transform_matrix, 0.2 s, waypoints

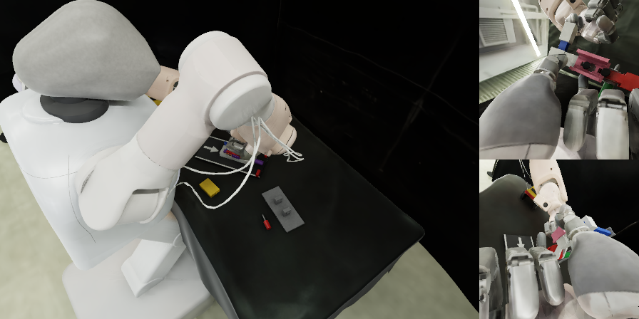R 353 -38 257, -24 97 -10, 4 11 99, 31, tips -46 -77 199, -43 -115 198, -22 -78 97, -3 -80 91, 16 -85 80. L 415 18 240, -30 -86 41, 64 -50 -58, 34, tips -45 76 196, -43 118 197, -25 78 97, -3 80 93, 15 86 83. Camera -18 -594 950, 36 49 -79, 80 -61 -1
right matrix: -0.970 0.041 -0.239 0.353 -0.233 0.108 0.966 -0.038 0.066 0.993 -0.095 0.257; gripper: 0.031; thumb: -0.046 -0.077 0.199; index: -0.043 -0.115 0.198; middle: -0.022 -0.078 0.097; ring: -0.003 -0.080 0.091; little: 0.016 -0.085 0.080
left matrix: -0.705 0.642 -0.300 0.415 -0.090 -0.501 -0.861 0.018 -0.703 -0.580 0.411 0.240; gripper: 0.034; thumb: -0.045 0.076 0.196; index: -0.043 0.118 0.197; middle: -0.025 0.078 0.097; ring: -0.003 0.080 0.093; little: 0.015 0.086 0.083

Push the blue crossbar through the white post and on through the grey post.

right matrix: -0.975 0.031 -0.219 0.355 -0.214 0.112 0.970 -0.040 0.055 0.993 -0.103 0.256; gripper: 0.033; thumb: -0.047 -0.077 0.199; index: -0.043 -0.114 0.198
left matrix: -0.707 0.636 -0.308 0.413 -0.082 -0.506 -0.858 0.017 -0.702 -0.582 0.410 0.240; gripper: 0.035
